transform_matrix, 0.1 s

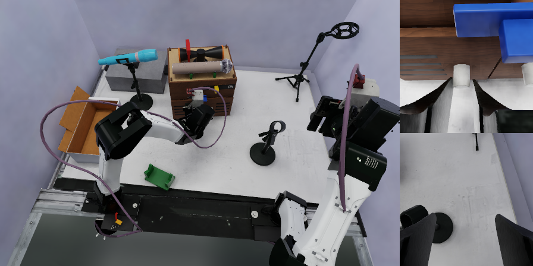R 215 -365 345, 92 -14 -37, -15 -99 0, 67. L 400 37 80, 93 13 -33, 14 -99 2, 18. Camera -188 -13 849, 53 2 -85, 7 -100 2
right matrix: 0.371 -0.152 0.916 0.215 -0.054 -0.988 -0.142 -0.365 0.927 0.003 -0.375 0.345; gripper: 0.067
left matrix: 0.327 0.139 0.935 0.400 0.063 -0.990 0.125 0.037 0.943 0.018 -0.332 0.080; gripper: 0.018

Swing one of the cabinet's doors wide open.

right matrix: 0.371 -0.154 0.916 0.215 -0.054 -0.988 -0.144 -0.365 0.927 0.004 -0.375 0.345; gripper: 0.068
left matrix: 0.343 -0.078 0.936 0.380 -0.032 -0.997 -0.072 0.044 0.939 -0.005 -0.344 0.073; gripper: 0.005
